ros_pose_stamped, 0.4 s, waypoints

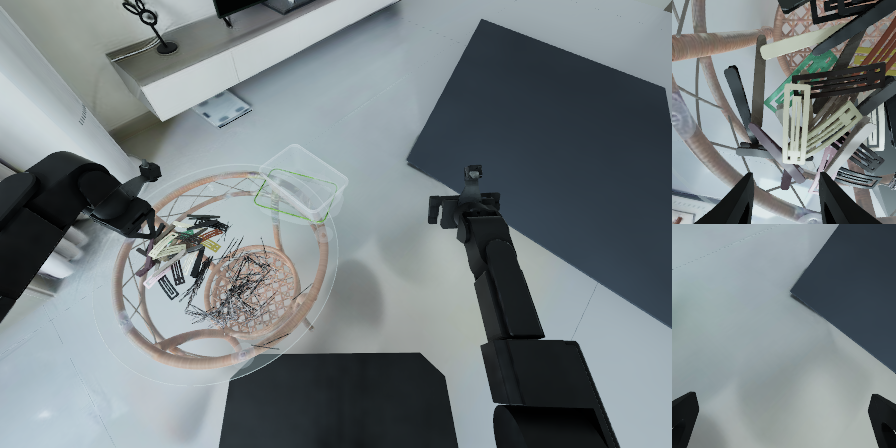R 605 -275 57, 83 -10 -54, -3 -99 14, 99. L 501 410 86, -1 0 -100, -42 -91 0, 37. Base. Camera 224 25 582, 51 -2 -86, -1 -100 2
right_pose: {position: {x: 0.6047, y: -0.2752, z: 0.0566}, orientation: {x: 0.878, y: 0.020, z: 0.473, w: 0.068}}
right_gripper: {position: 0.0992}
left_pose: {position: {x: 0.5014, y: 0.4100, z: 0.0859}, orientation: {x: 0.977, y: -0.213, z: -0.004, w: 0.000}}
left_gripper: {position: 0.0369}
base: {forward: 0.0000, left: 0.0000, turn_left: 0.000}

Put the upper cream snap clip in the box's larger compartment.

left_pose: {position: {x: 0.5234, y: 0.3806, z: 0.0591}, orientation: {x: 0.968, y: -0.234, z: -0.006, w: 0.093}}
left_gripper: {position: 0.0366}
base: {forward: 0.0001, left: 0.0000, turn_left: -0.001}
